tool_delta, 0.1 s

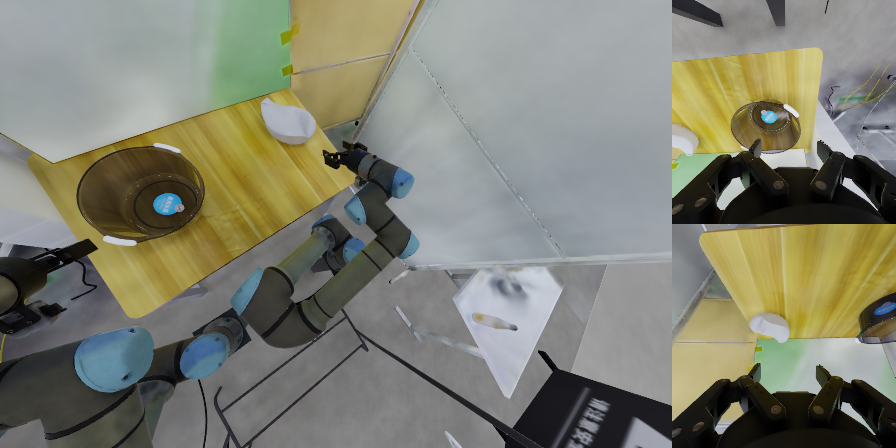R 163 572 454, -47 56 69, -82 1 -57, 87. L -438 562 49, -25 88 41, -84 1 -54, 88. Camera 1710, 28 92 27, 96 -29 0

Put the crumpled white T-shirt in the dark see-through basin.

R497497512498503496475
